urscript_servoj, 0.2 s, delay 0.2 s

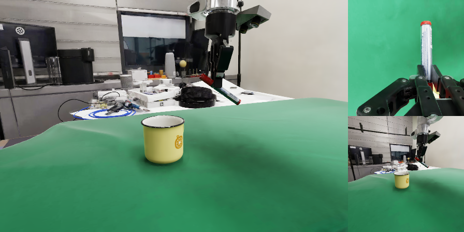R joints 0 19 13 -119 3 135 -66, 555 148 157, -6 8 -100, -97 22 8, 16. Camera 81 430 209, 92 -31 -25, -33 -94 -2
servoj([0.0051, 0.3346, 0.2336, -2.0760, 0.0439, 2.3498, -1.1496])
rq_move(208)

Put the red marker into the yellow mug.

servoj([-0.0808, 0.2257, 0.3691, -2.1862, 0.3823, 2.4235, -1.4616])
rq_move(255)
